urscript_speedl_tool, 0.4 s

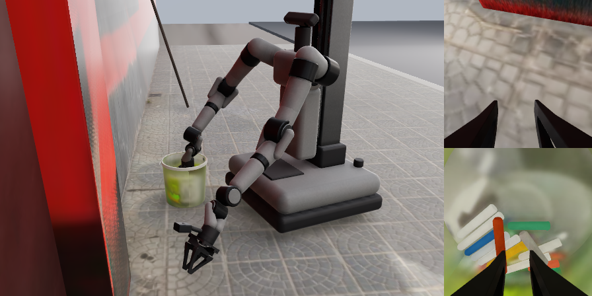R -149 829 1760, 1 100 -1, -94 1 35, 23. L -98 768 1073, -51 71 -49, -48 24 84, 35. Base. Camera 876, 0 34 94, 100 0 0

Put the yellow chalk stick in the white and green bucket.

speedl(in_tool([-0.004, 0.005, -0.006, -0.02, 0.01, 0.00]), a=5) # right
rq_move(186) # right
speedl(in_tool([0.000, 0.000, 0.000, 0.00, 0.00, 0.00]), a=5) # left
rq_move(159) # left
set_base([0.000, 0.000, 0.000])
